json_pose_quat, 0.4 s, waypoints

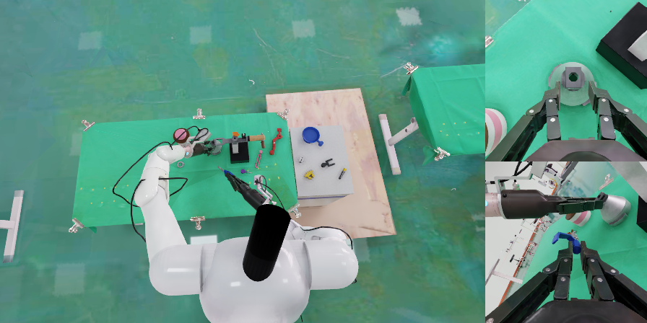R 388 87 148, 71 68 -18, 29 -51 -81, 12. L 577 181 79, 42 -39 -82, -68 -73 0, 39. Camera 55 30 1415, 30 -1 -95, -3 -100 0
{"right": {"position": [0.388, 0.087, 0.148], "rotation": [0.487, -0.763, 0.078, -0.417], "gripper": 0.012}, "left": {"position": [0.577, 0.181, 0.079], "rotation": [0.110, 0.887, -0.349, 0.282], "gripper": 0.039}}

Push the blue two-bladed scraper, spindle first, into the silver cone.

{"right": {"position": [0.387, 0.087, 0.148], "gripper": 0.000}, "left": {"position": [0.578, 0.181, 0.080], "rotation": [0.110, 0.889, -0.348, 0.278], "gripper": 0.000}}
